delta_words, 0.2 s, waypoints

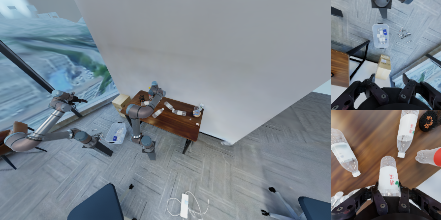R -97 1004 1091, 16 98 10, -39 -3 92, 60. L -1076 863 875, 4 88 48, -100 1 6, 87. Camera 1125, 0 76 65, 100 0 0

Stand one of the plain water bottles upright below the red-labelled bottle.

R right 15 away 15 tipaway 5 ccw 1 tipright 12 close 40 L open 1
